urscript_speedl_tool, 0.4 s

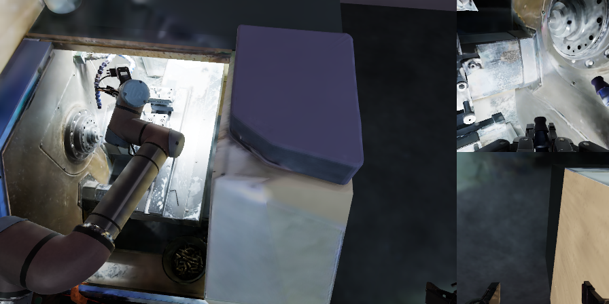R 442 695 65, 5 88 48, -99 -1 11, 87. L -379 928 725, -41 74 53, -85 -52 7, 17. Camera 1122, 0 88 48, 100 0 0

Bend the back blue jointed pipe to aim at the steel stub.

speedl(in_tool([0.000, 0.000, 0.000, 0.00, 0.00, 0.00]), a=5) # right
rq_move(1) # right
speedl(in_tool([0.004, 0.002, 0.000, 0.00, 0.02, 0.04]), a=5) # left
rq_move(255) # left
